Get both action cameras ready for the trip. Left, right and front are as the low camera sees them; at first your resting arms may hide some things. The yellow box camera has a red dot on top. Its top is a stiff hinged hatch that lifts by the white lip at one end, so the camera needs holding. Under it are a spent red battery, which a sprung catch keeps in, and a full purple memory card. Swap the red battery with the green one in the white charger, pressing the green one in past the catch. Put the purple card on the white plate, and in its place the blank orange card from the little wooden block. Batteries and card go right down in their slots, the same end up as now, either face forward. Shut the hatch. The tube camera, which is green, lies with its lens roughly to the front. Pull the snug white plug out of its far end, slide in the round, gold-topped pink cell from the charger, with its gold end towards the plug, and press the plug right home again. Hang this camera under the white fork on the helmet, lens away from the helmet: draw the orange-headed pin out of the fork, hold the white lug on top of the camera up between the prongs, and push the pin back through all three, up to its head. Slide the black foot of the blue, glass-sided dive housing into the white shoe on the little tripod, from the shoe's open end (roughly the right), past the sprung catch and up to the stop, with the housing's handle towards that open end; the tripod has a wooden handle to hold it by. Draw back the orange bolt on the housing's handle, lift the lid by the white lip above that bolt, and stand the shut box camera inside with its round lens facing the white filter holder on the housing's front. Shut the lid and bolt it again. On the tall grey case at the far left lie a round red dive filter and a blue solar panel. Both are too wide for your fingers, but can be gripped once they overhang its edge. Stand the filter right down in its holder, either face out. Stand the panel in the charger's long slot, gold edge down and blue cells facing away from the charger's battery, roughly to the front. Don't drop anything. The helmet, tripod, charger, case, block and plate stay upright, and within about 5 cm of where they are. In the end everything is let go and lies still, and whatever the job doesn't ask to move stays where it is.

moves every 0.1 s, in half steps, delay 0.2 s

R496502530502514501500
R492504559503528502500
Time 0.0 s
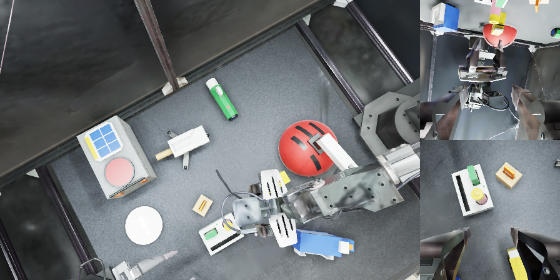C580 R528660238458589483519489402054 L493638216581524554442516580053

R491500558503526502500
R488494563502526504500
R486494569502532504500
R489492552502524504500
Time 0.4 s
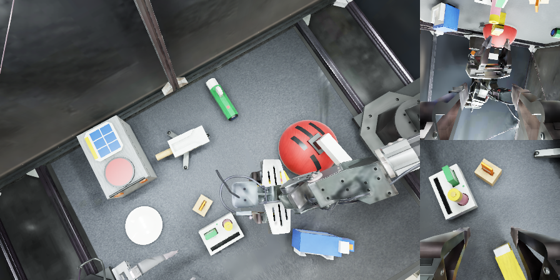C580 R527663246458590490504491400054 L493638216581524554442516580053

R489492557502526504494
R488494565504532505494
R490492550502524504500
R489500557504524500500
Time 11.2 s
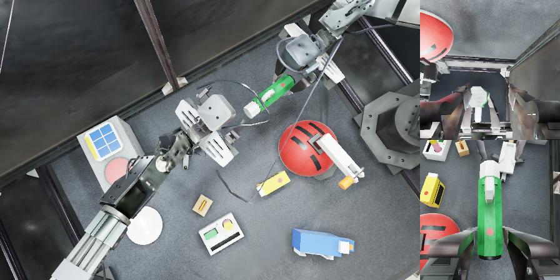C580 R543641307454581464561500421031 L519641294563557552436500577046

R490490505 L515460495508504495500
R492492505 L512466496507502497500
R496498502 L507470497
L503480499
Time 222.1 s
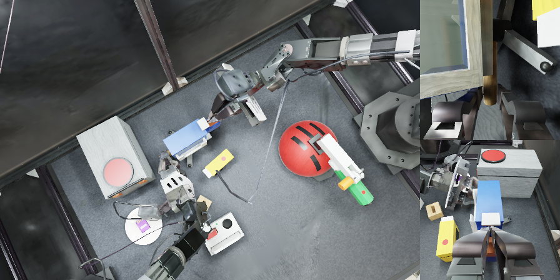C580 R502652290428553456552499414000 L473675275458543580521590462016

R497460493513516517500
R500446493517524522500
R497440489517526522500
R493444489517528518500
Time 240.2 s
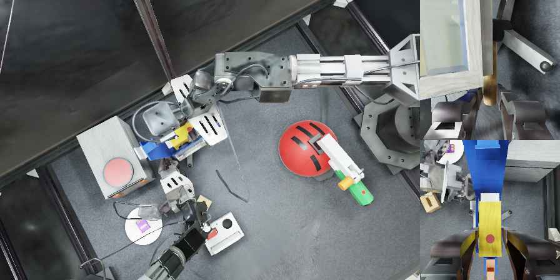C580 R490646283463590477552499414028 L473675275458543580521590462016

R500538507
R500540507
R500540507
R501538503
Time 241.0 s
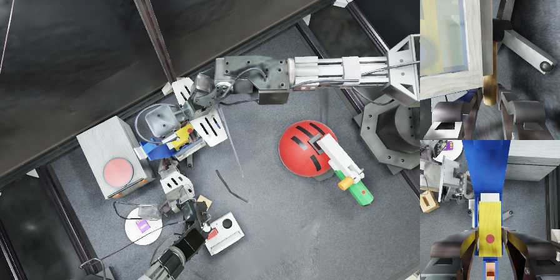C580 R490650283463590477552499414028 L473675275458543580521590462016

R500518500
R500520500
R501518498
R500516500
R500508500
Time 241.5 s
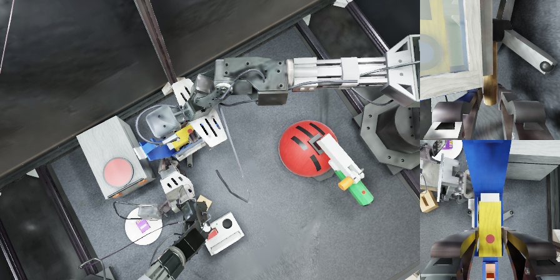C580 R490651283463590477552499415028 L473675275458543580521590462016

hold
hold
hold
hold
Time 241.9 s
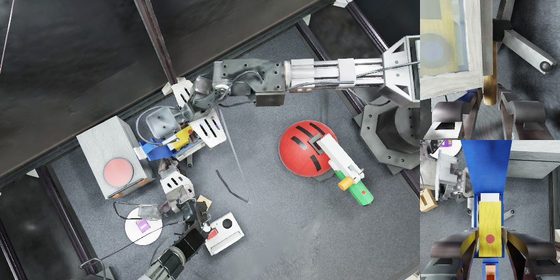C580 R490653283464590477552499415028 L473675275458543580521590462016

hold
R500488500501500503514
R499480502501500505507
R497448501501500505505
R496420500500498507500
R478388486494500517506
R459372475487502529507
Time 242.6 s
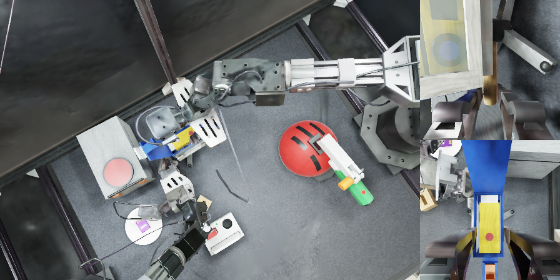C580 R490651283464590477552499415035 L473675275458543580521590462016

R450376467483502532500
R446386465481500531500
R445392464481500531500
R441402462480500530500
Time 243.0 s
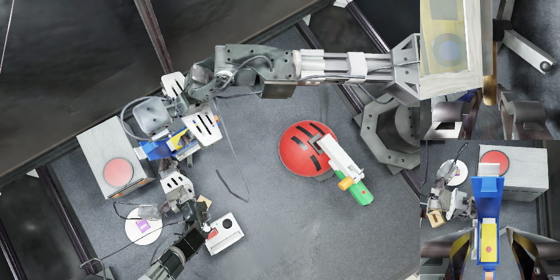C580 R483634279453583471553500415041 L473675275458543580521590462016

R443448463488502520500
R448486466493502512500
R458510472497502505500
R470516480
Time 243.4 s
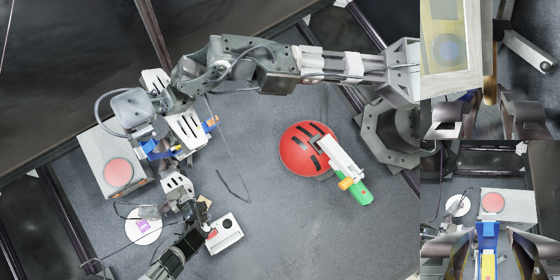C580 R474622273441572464553500415041 L473675275458543580521590462016

R480514490
R484512495
R489512498
R493508496497500501500
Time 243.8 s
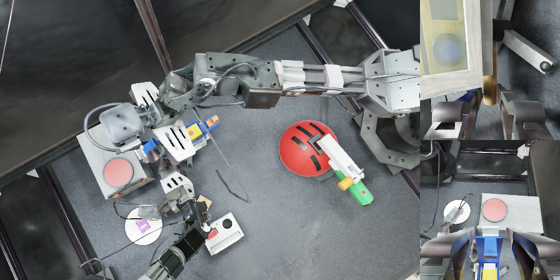C580 R469625269441571463553500415042 L473675275458543580521590462016

R496510495
R498514496
R497514498501500498500
R499512497
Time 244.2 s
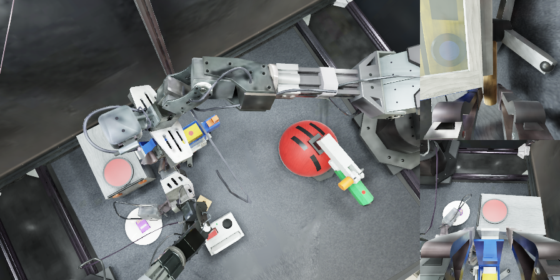C580 R468627269440571463553500415042 L473675275458543580521590462016

R499506497
hold
hold
hold
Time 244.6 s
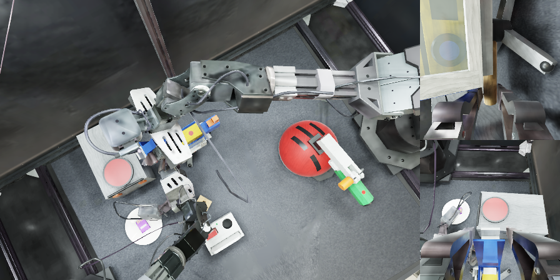C580 R467630269441572463553500415042 L473675275458543580521590462016

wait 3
R500498500500502500494
R500498500500500500494
R500498500498500499488
R500498500498500499488
R500498500497502501488
R499496502499502502488
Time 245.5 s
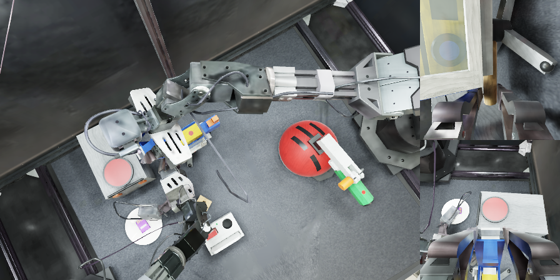C580 R467630268441572463553500415032 L473675275458543580521590462016

R499494502499502502488
R502494501500500500494
R502494501500500500494
R502494501500500500494
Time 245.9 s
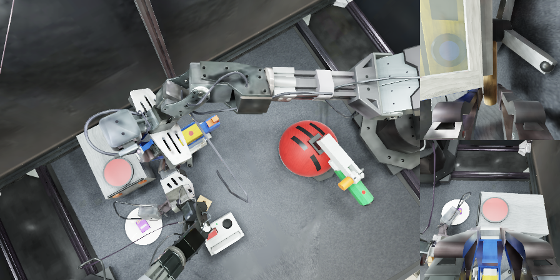C580 R467630268441572463553499415024 L473675275458543580521590462016

R503494499500500500504
R503494499
R502496501
R501496503
R499496502
R499496502
R499496502
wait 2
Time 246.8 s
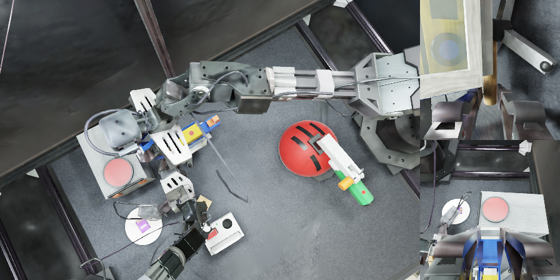C580 R467630268441572463553499415024 L473675275458543580521590462016

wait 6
R524478522502502501500
R546460544504504500500
R565464554505504499500
R570474554507502497500
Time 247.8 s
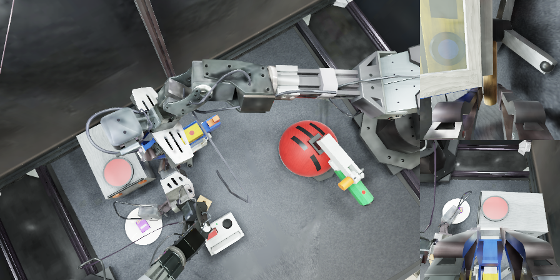C580 R468630269441572463552499415025 L473675275458543580521590462016

R571490553505500496500
R571502553505500496500
R567516552505502496500
R565530551505502496500
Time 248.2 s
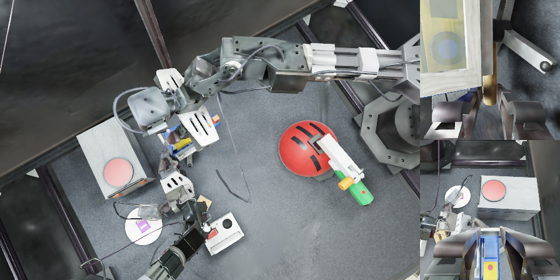C580 R480626276443575466551500414025 L473675275458543580521590462016

R560544548506500494500
R558556547507500493500
R550570540505502491500
R541574537505502491500
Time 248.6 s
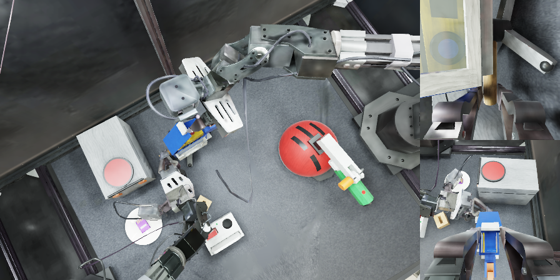C580 R492630284445577468551501414024 L473675275458543580521590462016

R530568528503500490500
R523564516503500490500
R517564510503498490500
R513562506503498490500
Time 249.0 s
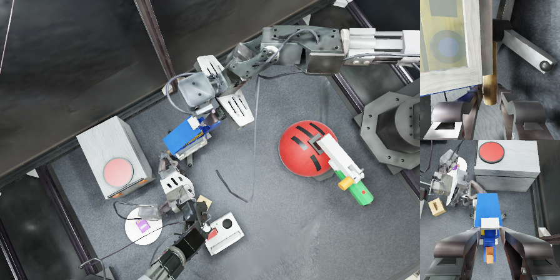C580 R497637288446579470551502414024 L473676275458544580521590462016

R512560503502498489500
R512560500502498489500
R512562500502498489500
R512564500500496488500
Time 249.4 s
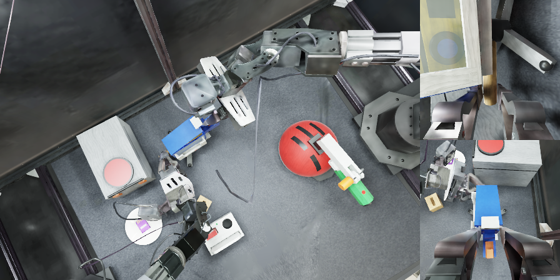C580 R499641289447580471550502414024 L473676275458544579522590462016

R513564498500496488500
R513564498500496488500
R511558497500498488500
R509554496502498489500
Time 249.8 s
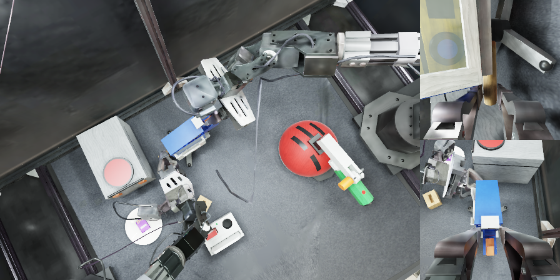C580 R499643290448580471551502414024 L473676275457544579522590462016

R508548495501498491500
R508546495501498491500 L504498500
R507544493501498491500 L503498499
R509546494501496491500
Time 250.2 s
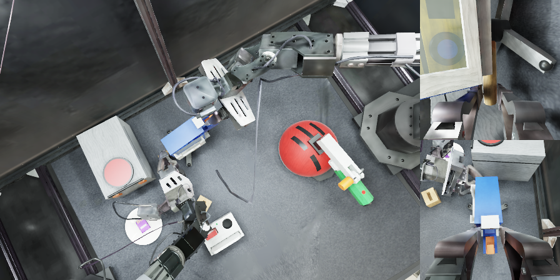C580 R499645290448581471551502414023 L473676275457544579521590462016

R505534491500496493500 L503498499
R505530491500498493500 L504498500
R505526491499498495500
R505522491 L504498500
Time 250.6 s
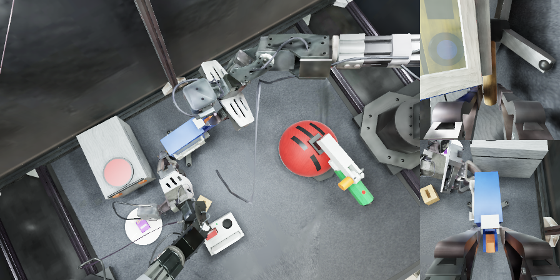C580 R500647291450582472551501414024 L473676275457544579521590462016

R505520491 L504498500
R503516490
R502512489 L504498500
R502506492 L504498500
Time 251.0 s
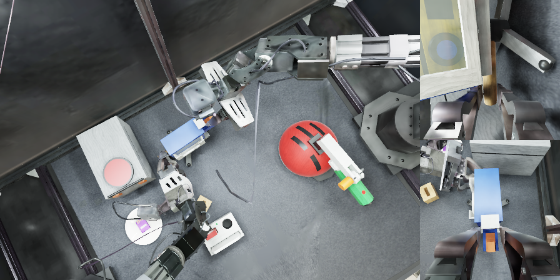C580 R500649291451582472551501414023 L472676275457544579521590462016

R501506491
R501504494
R501504494
R503504488501496498515
R503504483501496498515
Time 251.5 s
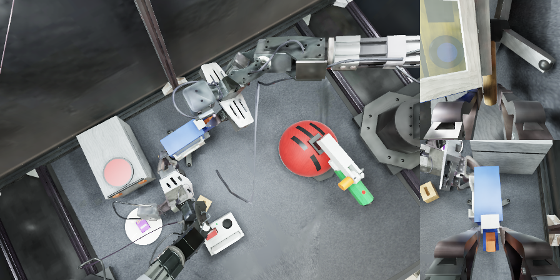C580 R500650290451582471551500414023 L473676275458544579520590462016

R519504500502496497509
R529504529505500496500 L493502500
R534500544507504497500 L490502501
R524500541505504499500 L490502501
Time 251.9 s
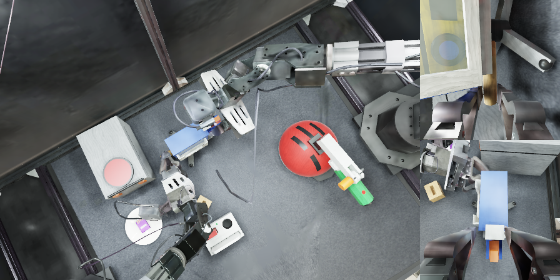C580 R502652287453583470553499415037 L474675275459543581519590462016

R516504531 L490502501
R509506524 L493502500
R507506523502504501500 L493500500
R506506525 L495500501
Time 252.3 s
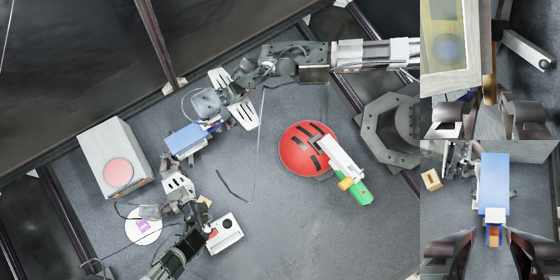C580 R505655290456585471553499415037 L474675275459543580520590462016

R506508525 L495500501
R506508525503504499500 L495500501
R504508524 L495500501
R503504523 L495500501
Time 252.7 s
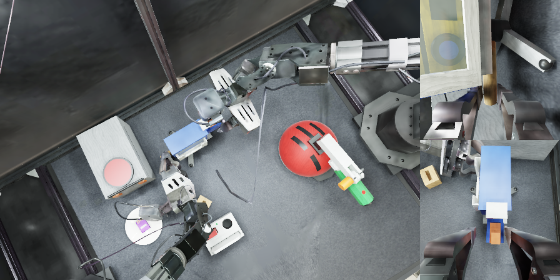C580 R506657290455585471553499415037 L474676275459543580520590462016

R503504523
R504504521
R504504524 L504500498
R504502521 L504500498
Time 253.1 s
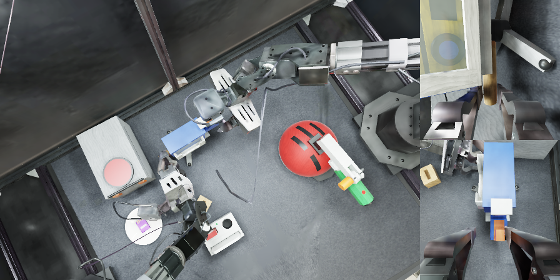C580 R506657290455585472553500415037 L473676275458543579521590462016

R502500520 L505500499
R503500518 L505500499
R503500511 L505500499
R502500504 L503500499
hold
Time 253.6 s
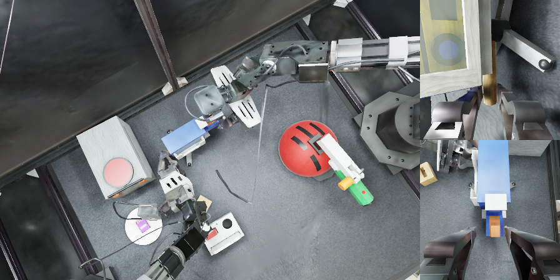C580 R506657292455585473552500414037 L473676275458543579521590462016

hold
hold
R497492501500500500469
R491486499501500503469
R484488495501498503483
